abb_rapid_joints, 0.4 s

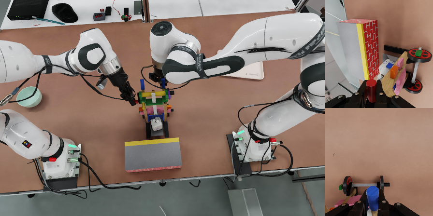R joints 29 -3 34 -124 -1 122 64, 238 -54 258, 4 -2 -100, 0 -100 2, 19. L joints -40 -13 -13 -142 -46 118 -121, 150 99 251, -49 -34 -80, 85 -2 -52, 17. Camera -264 -18 1050, 42 -2 -91, -8 -100 -1
T_ROB_R: MoveAbsJ [29.0,-2.7,34.2,-123.8,-0.6,122.0,64.4], vmax, fine, tool0;
T_ROB_R: g_MoveTo 19.4;
T_ROB_L: MoveAbsJ [-40.5,-12.6,-13.2,-141.8,-46.4,117.5,-120.8], vmax, fine, tool0;
T_ROB_L: g_MoveTo 17.4;

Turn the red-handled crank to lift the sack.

T_ROB_R: MoveAbsJ [29.0,-3.1,34.1,-124.7,-0.7,122.9,64.2], vmax, fine, tool0;
T_ROB_R: g_MoveTo 0.4;
T_ROB_L: MoveAbsJ [-42.0,-18.5,-14.6,-143.7,-47.1,116.7,-125.2], vmax, fine, tool0;
T_ROB_L: g_MoveTo 0.5;
